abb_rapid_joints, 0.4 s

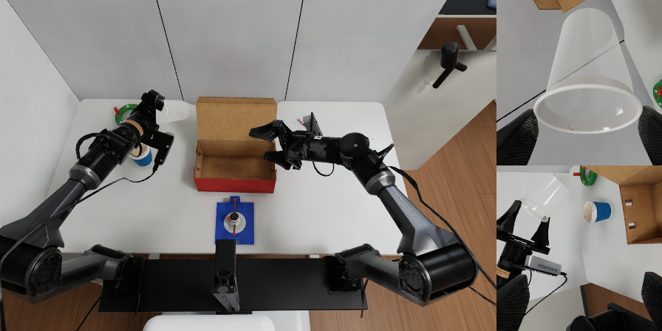R joints 17 67 -48 68 48 0, 253 -71 309, 35 84 -43, -16 -39 -90, 85. L joints -16 70 -49 23 14 85, 372 212 291, 85 -14 -51, -40 47 -79, 75. Camera -143 -25 933, 48 -2 -88, -1 -100 1
T_ROB_R: MoveAbsJ [16.6,67.5,-48.1,67.7,47.8,0.5], vmax, fine, tool0;
T_ROB_R: g_MoveTo 85.0;
T_ROB_L: MoveAbsJ [-16.4,70.2,-48.6,23.4,14.4,85.2], vmax, fine, tool0;
T_ROB_L: g_MoveTo 74.7;

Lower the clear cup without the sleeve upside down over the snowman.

T_ROB_R: MoveAbsJ [16.8,68.3,-48.1,69.1,47.4,-0.5], vmax, fine, tool0;
T_ROB_R: g_MoveTo 85.3;
T_ROB_L: MoveAbsJ [-21.6,62.9,-34.6,34.3,-16.9,50.3], vmax, fine, tool0;
T_ROB_L: g_MoveTo 69.8;
